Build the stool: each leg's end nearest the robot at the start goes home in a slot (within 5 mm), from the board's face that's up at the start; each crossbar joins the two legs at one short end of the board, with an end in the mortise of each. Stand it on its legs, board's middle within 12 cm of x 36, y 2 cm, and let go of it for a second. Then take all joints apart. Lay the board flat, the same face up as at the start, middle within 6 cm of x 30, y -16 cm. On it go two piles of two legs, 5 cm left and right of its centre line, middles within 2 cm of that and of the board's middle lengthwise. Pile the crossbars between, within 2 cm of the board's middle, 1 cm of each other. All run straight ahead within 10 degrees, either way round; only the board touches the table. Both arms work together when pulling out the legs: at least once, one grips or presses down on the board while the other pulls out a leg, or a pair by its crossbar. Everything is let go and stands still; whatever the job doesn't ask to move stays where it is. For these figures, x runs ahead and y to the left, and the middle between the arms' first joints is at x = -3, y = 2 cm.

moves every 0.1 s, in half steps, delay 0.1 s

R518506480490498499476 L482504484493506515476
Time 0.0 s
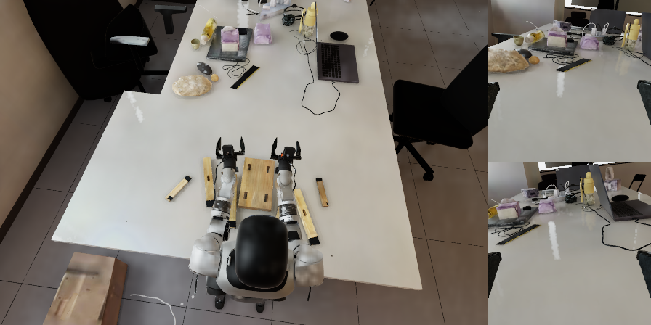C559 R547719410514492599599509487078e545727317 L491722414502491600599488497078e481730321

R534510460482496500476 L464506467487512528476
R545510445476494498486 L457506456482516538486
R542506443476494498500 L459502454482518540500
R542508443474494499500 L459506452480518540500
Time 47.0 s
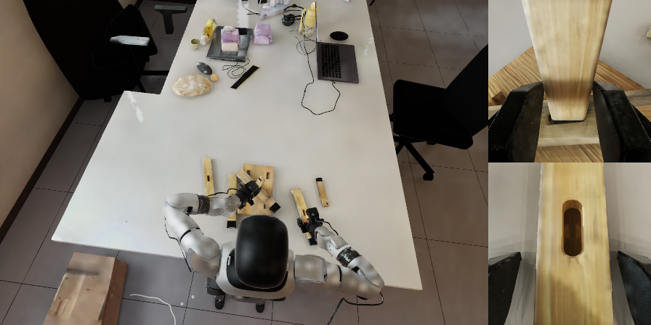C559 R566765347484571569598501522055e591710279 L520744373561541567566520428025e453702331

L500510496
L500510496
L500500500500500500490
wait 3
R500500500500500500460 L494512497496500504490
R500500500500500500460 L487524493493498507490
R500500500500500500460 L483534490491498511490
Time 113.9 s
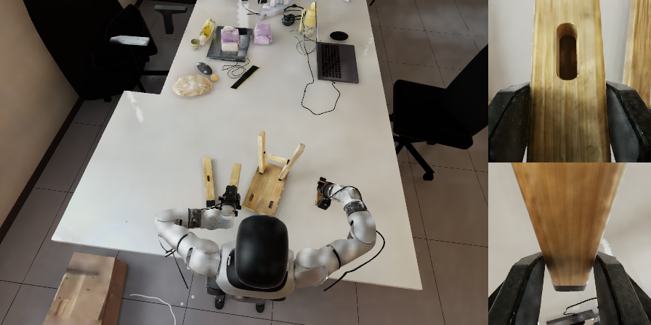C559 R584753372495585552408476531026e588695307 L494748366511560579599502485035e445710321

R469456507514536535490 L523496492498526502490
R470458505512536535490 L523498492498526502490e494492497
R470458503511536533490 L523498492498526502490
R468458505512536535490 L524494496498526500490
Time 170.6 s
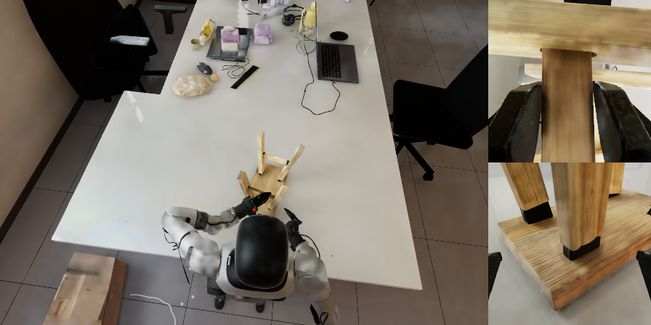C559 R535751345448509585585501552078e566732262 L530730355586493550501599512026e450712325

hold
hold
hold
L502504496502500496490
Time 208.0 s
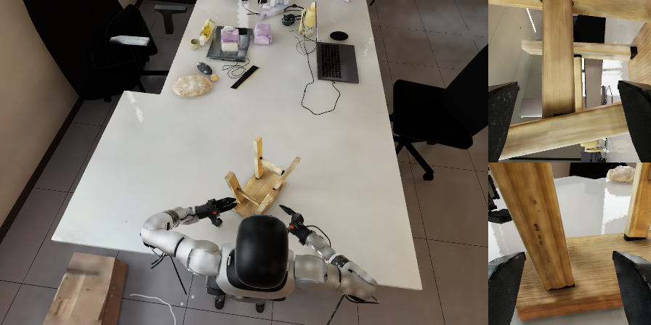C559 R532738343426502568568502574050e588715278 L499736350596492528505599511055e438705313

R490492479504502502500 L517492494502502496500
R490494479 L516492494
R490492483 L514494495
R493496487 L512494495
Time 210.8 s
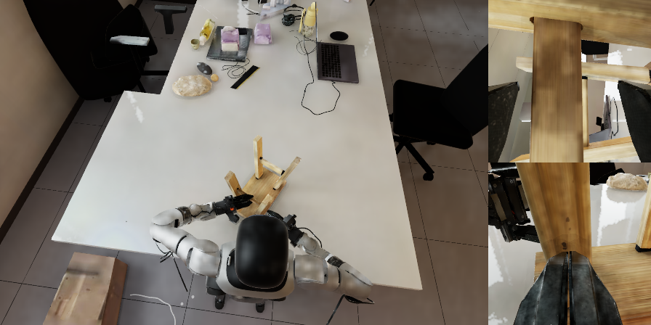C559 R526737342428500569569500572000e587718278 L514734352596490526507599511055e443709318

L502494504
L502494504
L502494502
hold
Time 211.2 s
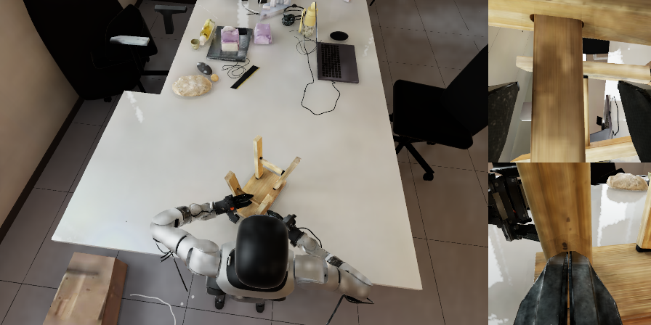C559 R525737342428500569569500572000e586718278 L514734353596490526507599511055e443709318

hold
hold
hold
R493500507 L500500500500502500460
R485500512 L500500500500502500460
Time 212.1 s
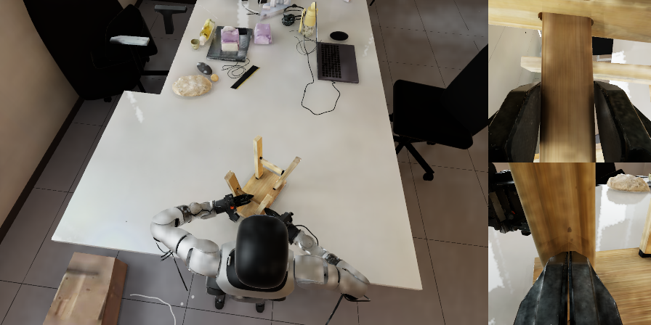C559 R523737345429500570570500571000e585720280 L514733354596489525508599512026e443709319

R480486502504494504500 L527504447492524497490
R478482498507492505500 L537504430487532493490
R481484496507492505500 L535504432487530495490
R483484496505494506500 L534502436489530493490
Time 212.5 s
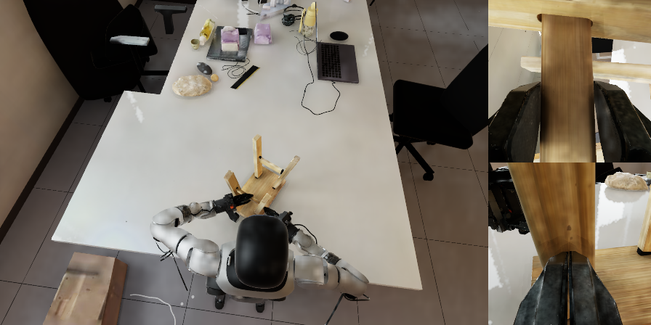C559 R522737345429501570570500571000e585721280 L514733354596489526508599513026e443709319

R488488497502494504500 L524502455492520497490
R492494499500496502500 L513502474494510499490
R498496498500498502500 L507502489496504498490
R504500498498500502500 L498504502498498500490
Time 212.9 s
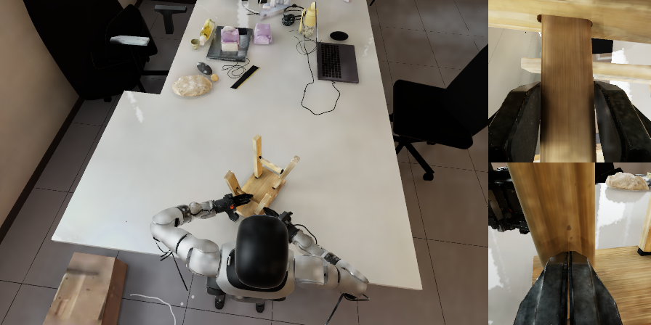C559 R522737345429501570570500571000e585720280 L514733354596489525507599513026e443709319

R519498486
R534496474 L502504498
R537512506491496491500 L502504496
R526528542484490480500 L502504496
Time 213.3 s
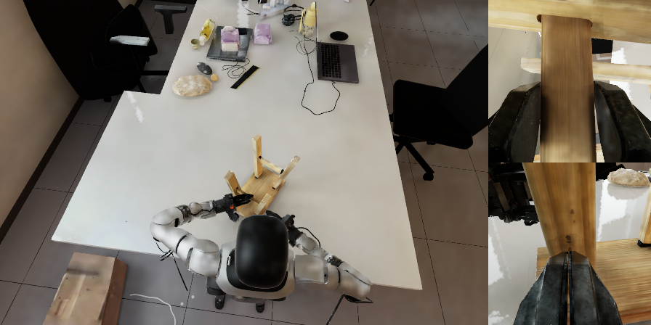C559 R525738342428502569569500573000e586719279 L514733354596489525507599513026e443709319

R523548566475488470500 L502504496
R525560564469490469500 L502504496
R520548540474494479500 L502504496
R508546541478496482500 L502504496
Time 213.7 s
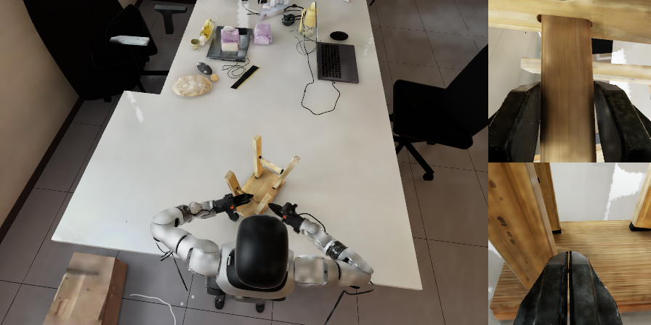C559 R528744352424521561562497578000e588716288 L514733354596489525508599513026e443709319

R499546550478494482500 L502504496
R482550560482496484500 L502504496
R470548555487500489500 L502504496
R472540541491502493500 L502504496
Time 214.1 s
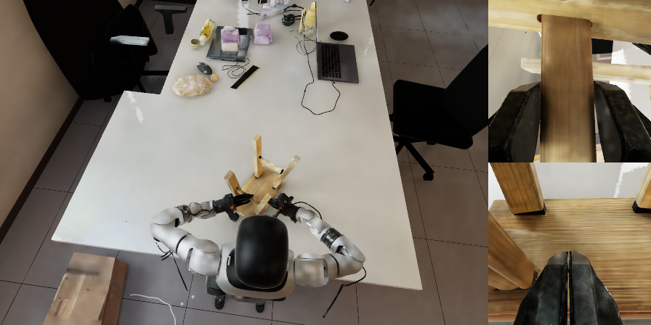C559 R524751360424534555558500581000e584718297 L514733354596489525508599513026e443709319

R479538532495502492500 L502504496
R485540528497502494500 L502504496
R495542515497502494500 L502504496
R510540503495504492500 L502504496
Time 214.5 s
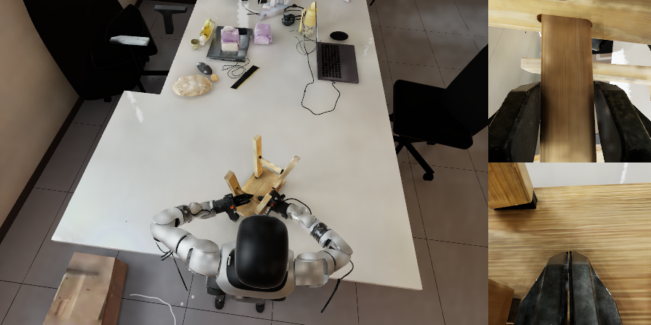C559 R519758364424538553558502581000e578723303 L514733354596489525508599513026e443709319

R525548491489504487500 L502502498
R532562483482506482500 L502502498
R536572476478506478500 L502504498
R542578474475508476500 L502504496
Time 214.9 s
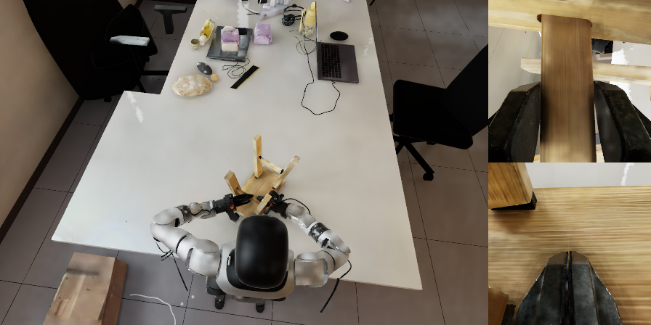C559 R518758365423537553557501582000e577724304 L514733354596489525508599513026e443709319

R543586471473508475500 L502502496
R543584471471508477500 L500502498
R545588469471508475500 L500502498
R549590469469508473500 L500504498
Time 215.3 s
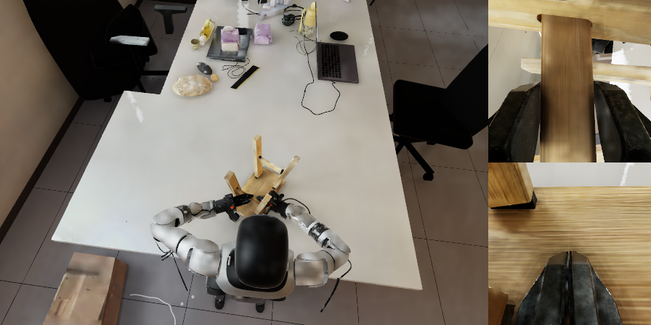C559 R518759365424537553557500582000e577723304 L514733354596489525508599513026e443709319

R551596467469508473500 L500502498
R553600464467510471500 L500502498
R554604462467510471500 L502502498
R556608460465512469500 L500502498
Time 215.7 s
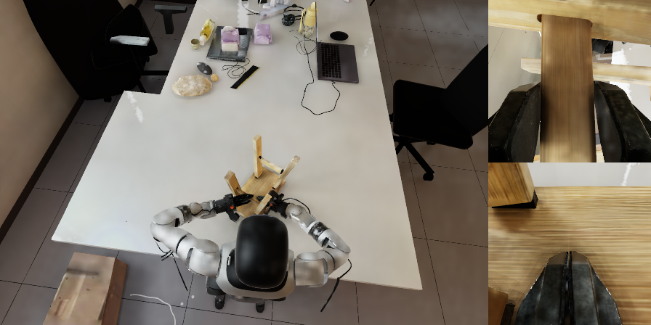C559 R518759365423537552556500583000e577723304 L514733354596489525508599513026e443709319

R556608460465512469500
R556608460465512469500
R556608460465512469500
R556608460465512469500
R556608460465512469500
R556608460465512469500
R556608460465512469500
R556608460465512469500
R556608460465512469500
R500500500500500500500
hold
R508510495
R509514493494502497500
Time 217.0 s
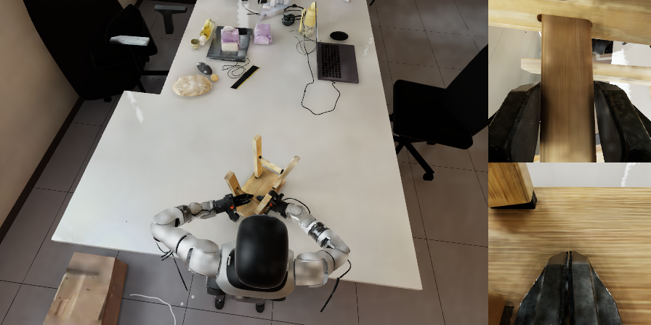C559 R518759365423537553556499583000e577724304 L514733354596489525508599513026e443709319

R509518491491502495500
R509520493491502495500
R509520493492502497500
R510520495492502497500
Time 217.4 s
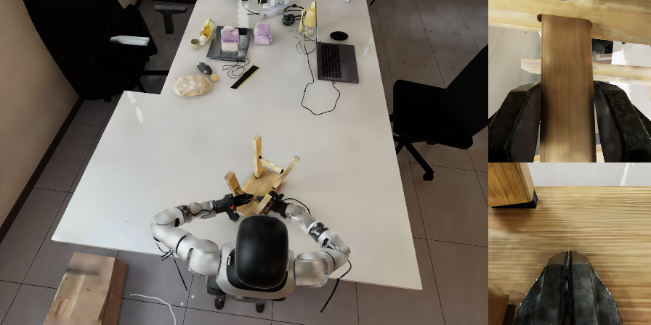C559 R518759365424538553557499582000e577724304 L514733354596489525508599513026e443709319

R512518495494502497500
R519532490489502491500
R527546485485504488500
R530556483480504484500
R536562482480504482500
R538564482478506482500
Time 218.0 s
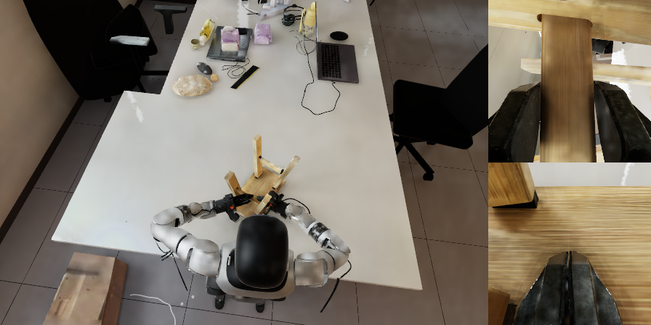C559 R518759365423537552556499583000e577724304 L514733354596489525508599513026e443709319

R538562482480506482500
R540568480478506480500
R542572480476508480500
R546576477476508478500
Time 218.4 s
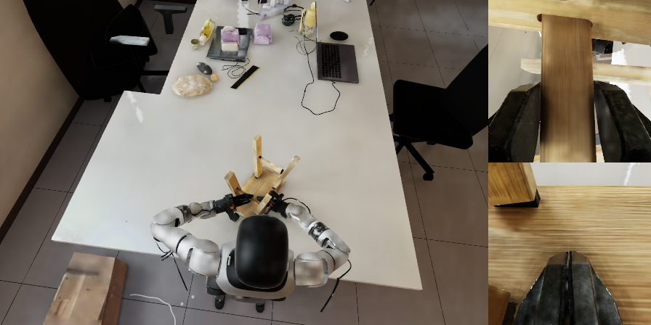C559 R518759364423538551555500584000e577723304 L514733354596489525508599513026e443709319

R548580477473510477500
R550584477473510475500
R550582477473510475500
R550582477473512477500
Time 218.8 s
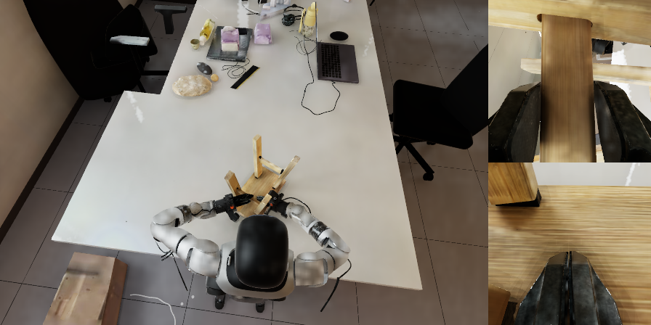C559 R518759364422538550554499584000e577723304 L514733354596489525508599513026e443709319

R550580477473512477500
R550580477475512476500
R550580477473512477500
R550580477473512477500
R550580477473512477500
R550580477475512476500
R550580477473512477500
R550580477475512476500 L500496496
R550580477473512477500 L499488494
R550580477473512477500 L499482492
R550580477473512477500 L499476492
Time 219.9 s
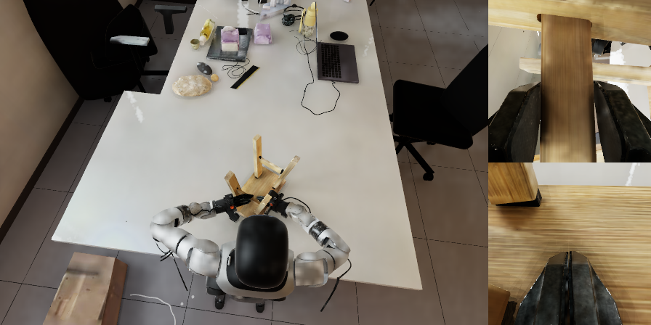C559 R518759364422538550554499584000e577723304 L514733353596491526506599511026e442709318

R550580477473512477500 L501470494
R550580477475512476500 L504464496503502494490
R550580477475512476500 L504458496503502492490
R550582477473512477500 L504452498505502491490
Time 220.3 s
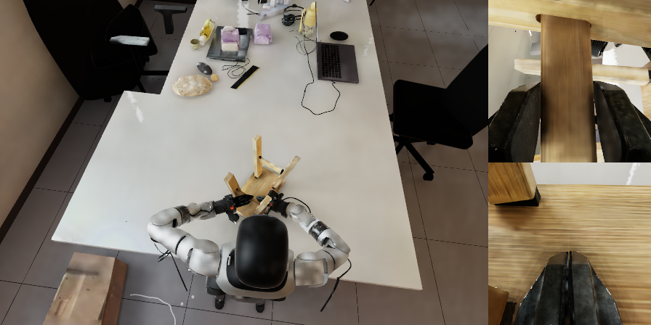C559 R518759364422538550553499585000e577723304 L514733353596495527502599510026e441707317

R550582477473512477500 L504444496505502489490
R552582479473512477500 L502436498507502487490
R552582479475514476500 L502428496508502483490
R554582480475514474500 L502418498512502481490
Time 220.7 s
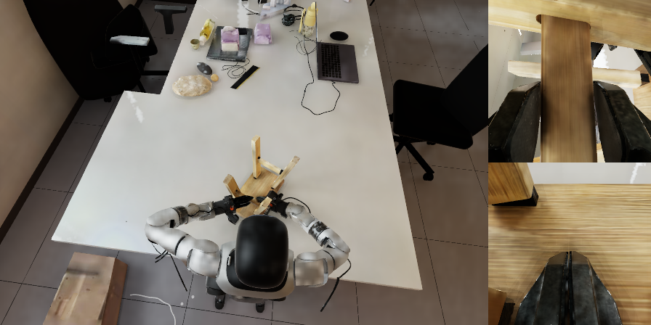C559 R517758364421537548552500585000e577723304 L513733351596501527497600505026e440705316

R556582482475514474500 L504420502514502478490
R558582482475516472500 L507422505516502476490
R561582484475516472500 L507424509515502474490
R561582484475516472500 L507424507515502474490
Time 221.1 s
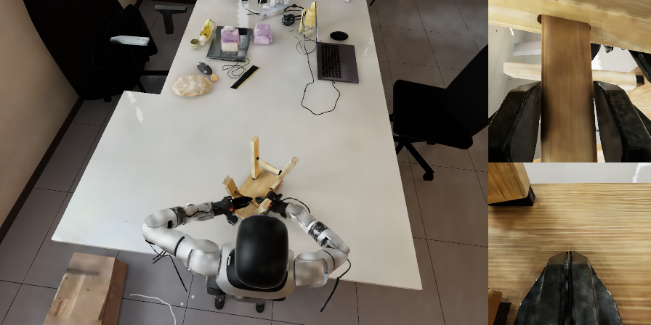C559 R517758363421537548552500585000e577724304 L513733350596504527495600504026e439704315

R561582484475516472500 L507424507515504474490
R561582484475516472500 L507424507517504474490
R561582484475514472500 L509424507517502474490
R559582484475514474500 L509424509517502474490
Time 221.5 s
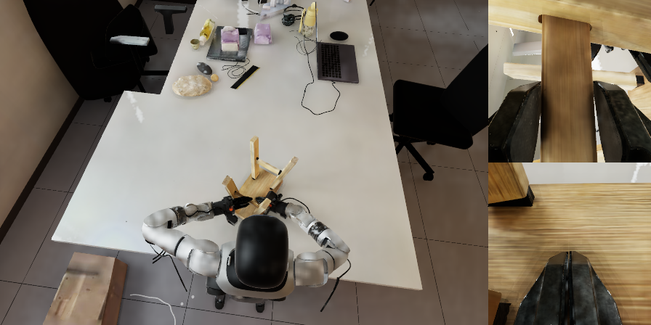C559 R517758363421537548552500585000e577724304 L513733350596504527494600504026e439704315

R561582484475514474500 L510438515519502468490
R561582484475516474500 L510450521520502464490
R559582484475516474500 L511460527522502464490
R554580478473514475500 L511468525521502466490
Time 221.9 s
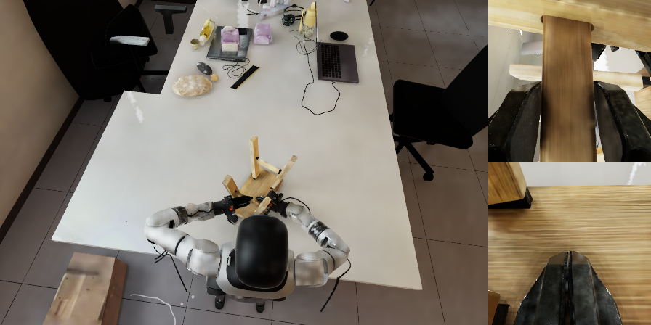C559 R518759365422538550554499584000e577723304 L514732351597495526503600507026e440706317

R550582475473510477500 L504468520516498476490
R547580473473510477500 L501466514512498485490
R545580471472508479500 L496462504507496493490
R545580471471510477500 L494460497506498499490
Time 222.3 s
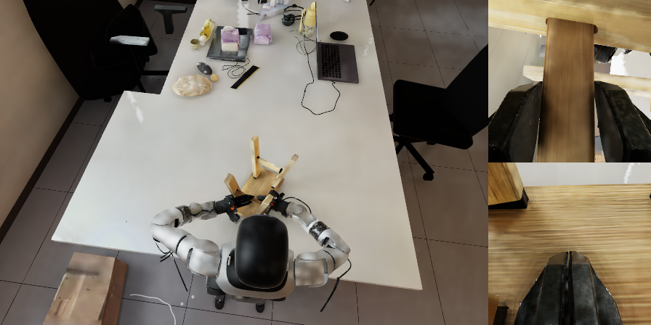C559 R519759365423538551555499584000e577723304 L515732352596489524509599510026e442709318

R545580471473510477500 L493450493504498500490
R545580471473510477500 L495444490504500498490
R548580475474510479500 L497434494507500491490
R550580477473512477500 L500424498509500485490
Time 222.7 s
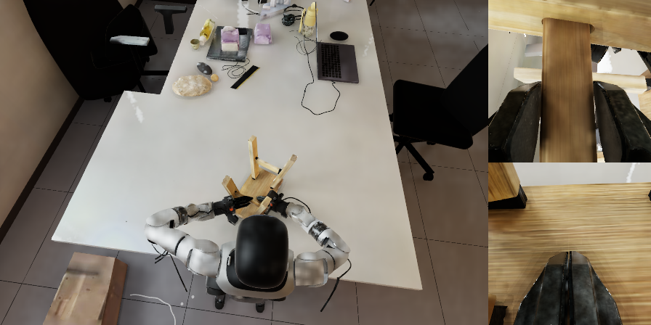C559 R518759364422538550554499584000e577723304 L513732350597499526499600507026e440705316

R552580479473512477500 L502426502510500481490
R554580480475514476500 L504430504512502479490
R554580480475514476500 L505430506514502476490
R554580480475514476500 L507432505514502476490
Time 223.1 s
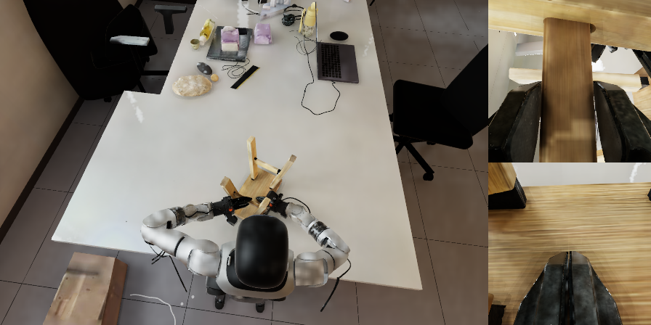C559 R517759364421538549553500585000e577723304 L512732350596503527495600505026e438703315

R554580480475514476500 L507432505514502476490
R554580480475514476500 L507432505513502474490
R554582480475514474500 L507432505513504474490
R554580480475514474500 L505452510510500483490
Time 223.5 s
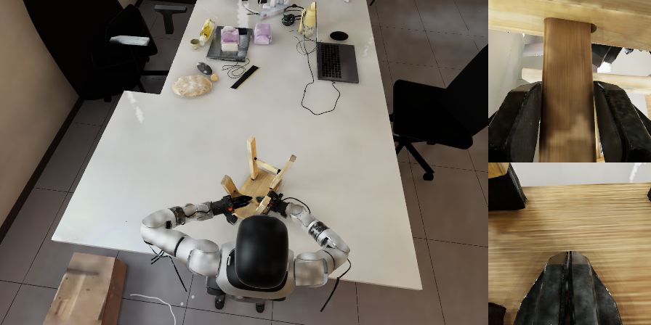C559 R517759364421538549553500585000e577723304 L513727349597497526501600508026e438702315

R554582480475514474500 L503472510507498491490
R554580480475514476500 L497502508
R554580480475514476500 L496504504
R554580480475514476500 L496504502
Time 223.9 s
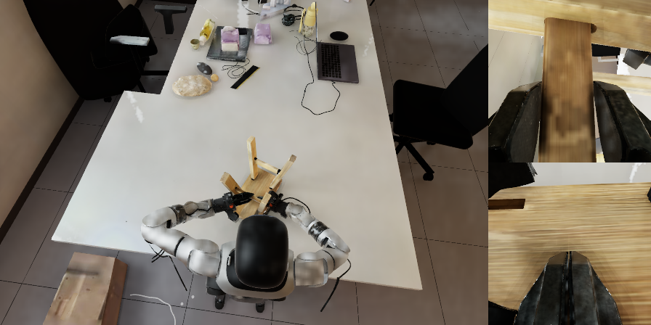C559 R517759364422538549553500585000e577723304 L514722350596489525509599511026e438702315

R554582480473514475500 L498504502
R554580480473512475500 L498504502
R554582480473512475500
R554580480475514476500
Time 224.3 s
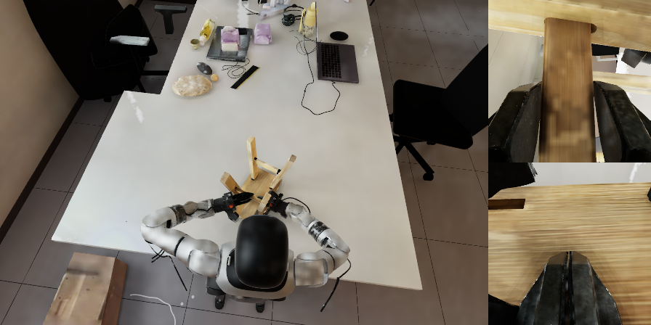C559 R517759364422538549553500585000e577723304 L514722350596489525508599511026e438702315

R554580480475514476500
R554580480475514476500
R545558485480512480500 L479502508484496504490
R535536488484510486500 L459504516470490505490
R529518491489508489500 L446504522458486506490
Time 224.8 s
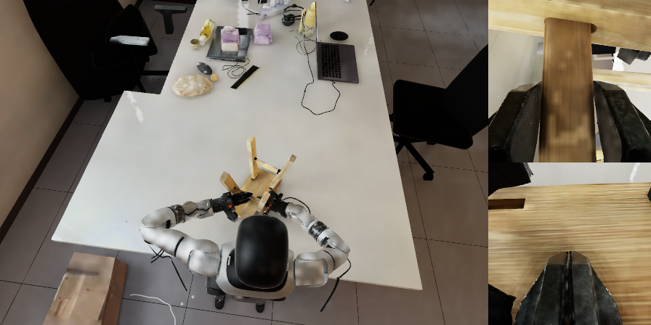C559 R518759364422539550554500584000e578723304 L510723352595494529505600505026e437700314

R523500494493504495500 L450504519456486505490
R523490488494502499500 L448504519454484503490
R525480487496502502500 L448506521454484503490
R533468485 L448506521454482501490
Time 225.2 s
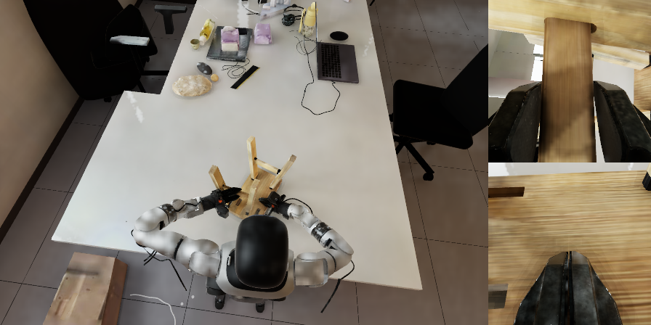C559 R521759362424543549554500584000e580722302 L502723355593505537502598483026e435695311

R533458485503500506500 L448508519456482499490
R541450484505500506500 L446510520456480499490
R542448482505500508500 L446510522458478498490
R544446479503502506500 L448514521457478496490
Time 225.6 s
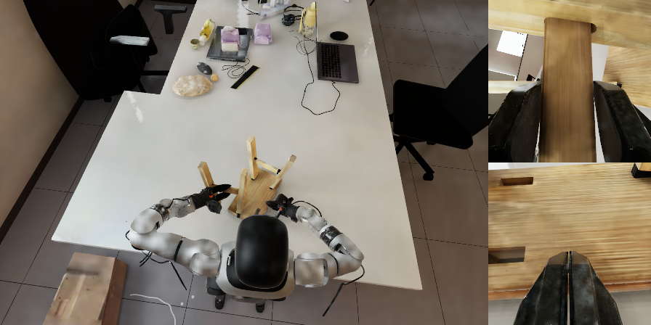C559 R528755357424544548554501584000e585717297 L493725359588517545504591458026e434691308

R544444481505504506500 L446516522459476496490
R541448488505506506500 L446520522459476496490
R536450494507508507500 L444518522459474496490
R531456505507514507500 L446520522461472494490
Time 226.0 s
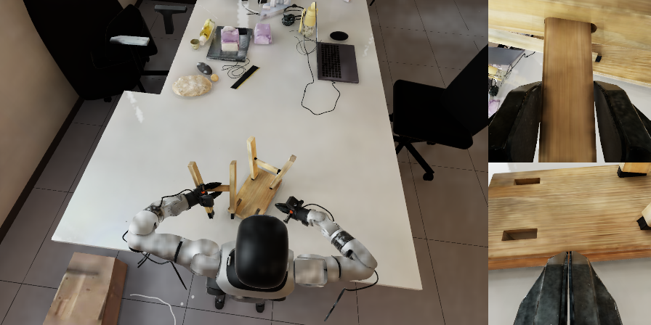C559 R536749353425543550556502583000e590710291 L484729362581528551512578438026e434689306

R527462511507518505500 L446522522461472494490
R522468522509522505500 L444528524463470494490
R521472526509524505500 L442528524463468494490
R521478528509526505500 L444530522463468492490
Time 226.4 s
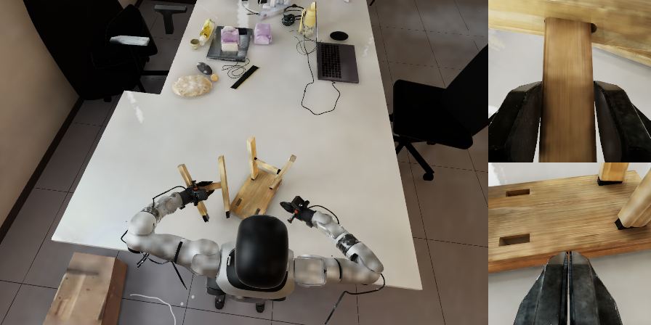C559 R539744353429540557563501578000e592707288 L476733366573538556525561425026e434689306

R521478528509528505500 L442532520463468492490
R521480528509528505500 L442530522465468492490
R521480528509528505500 L446532522467468491490
R521480528509528505500 L448534521467468491490
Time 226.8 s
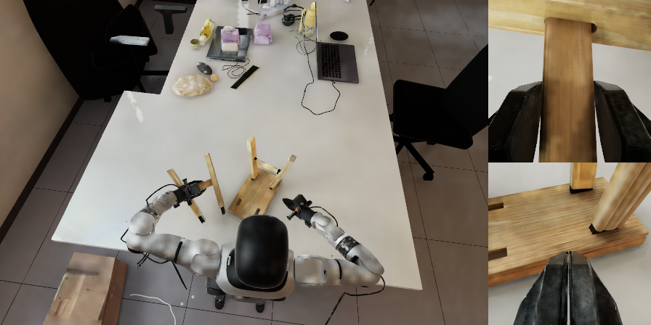C559 R542743357437537569574500567000e592707287 L466739369564548559542543420026e434689306

R519482528509528505500 L448534521469468491490
R519482528509526505500 L446538520469466491490
R521482528508526503500 L446540520469466491490
R523482526506528503500 L446546520469464491490
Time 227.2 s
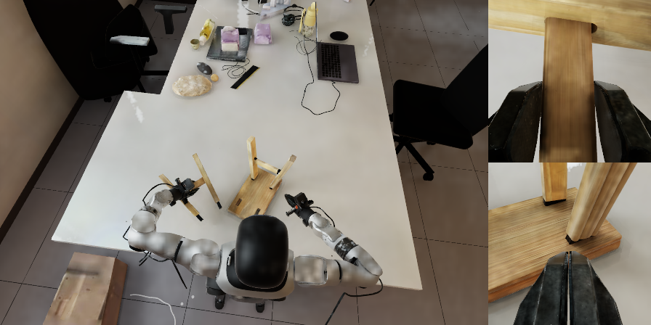C559 R544741361448533579583499555000e591709286 L458746372556557561559525423026e434691308

R523484524506528503500 L442550520471464493490
R520486522506526503500 L448552519473466493490
R520488522506524503500 L449548515477470494490
R516488518504518504500 L457536510481476496490
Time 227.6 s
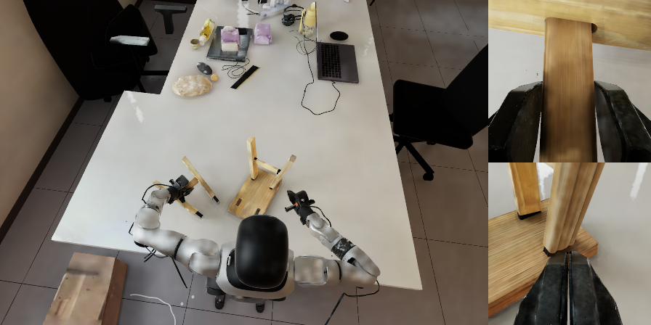C559 R547739364461529587591500541000e590712286 L450756376546566560575507434026e436696312

R516488516504518502500 L463528510488480497490
R516488516504516502500 L471524507492486499490
R514486517506514501500 L477520506494488499490
R514488515504512502500 L481514506496492498490
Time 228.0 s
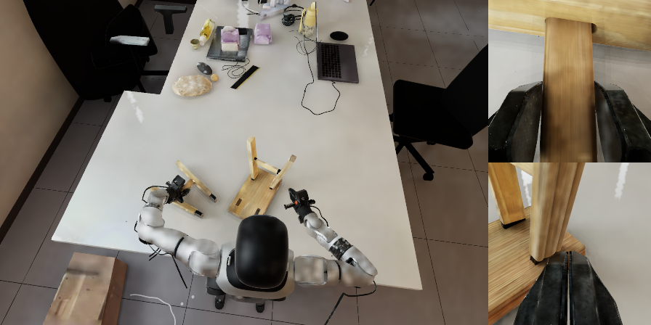C559 R548739366468528591594500533000e589713287 L446761377543569558581500441026e437700314

R511490511504510500500 L483508506498494500490
R511488511504510502500 L486510503
R511486513504512502500 L486512501
R512486515504514502500 L488516501
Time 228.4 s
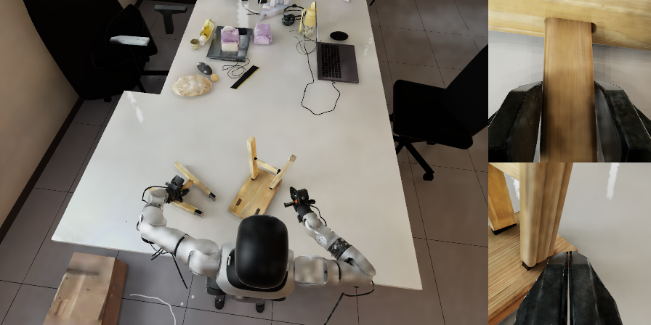C559 R550738367473527592596501528000e589714287 L446762377542569559582498443026e438701315

R514486517506514501500 L488518501
R511490511504510502500 L490512499
R509492509504506500500 L488508497
R509492507 L489510493
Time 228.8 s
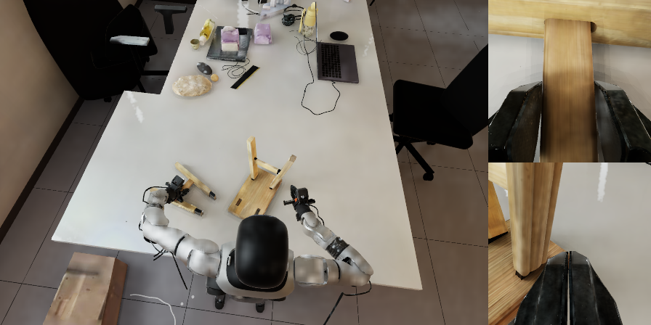C559 R550738369478526594597501523000e588716288 L445764378542568560582499443026e439703316

R507492507 L489510493
R507492505 L489510493
R507492505 L489510493496498504490
R507492505 L491508493
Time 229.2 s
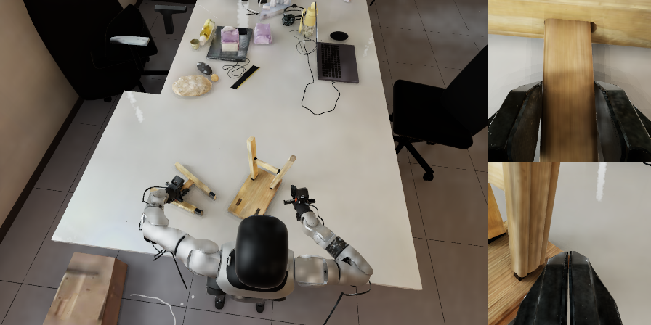C559 R551738369478525594598501522000e588716288 L445764378543568560582499443026e439703316

R504494504 L491508495
R502496502 L491508493
L491508493
L491508495
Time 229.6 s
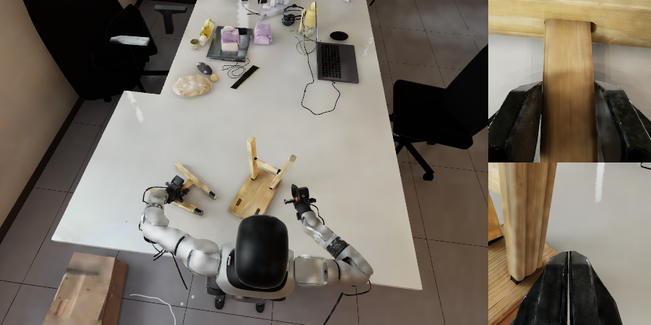C559 R551737369479524595598501521000e588716288 L445764378542568560582500443026e439703316

L491508495
L491508495
L491506493496498502515
L491506491496498502515
L484490480496498502512
L481472468
L490456463504508502500
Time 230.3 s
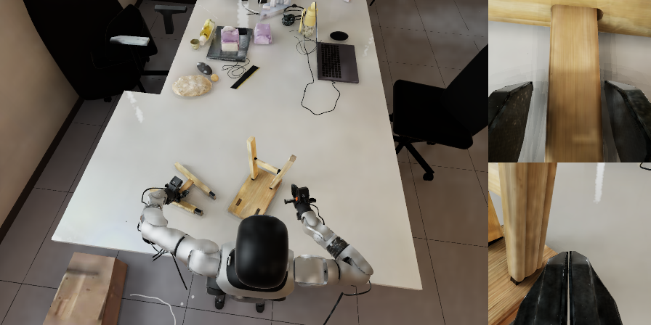C559 R551737369479524595598501521000e588716288 L443763376540570560583500445039e438702314

L505446467510516503500
L523448488519524508500
L545456503525530509500
L560462520529534511500
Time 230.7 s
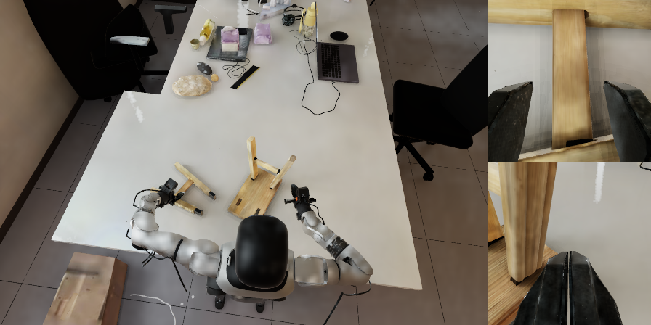C559 R551737369479524595598501521000e588716288 L442756372541568561579506440039e435695309

L559460526533536513500
L559462528536534514500
L563462528536534514500
L567464527535534512500
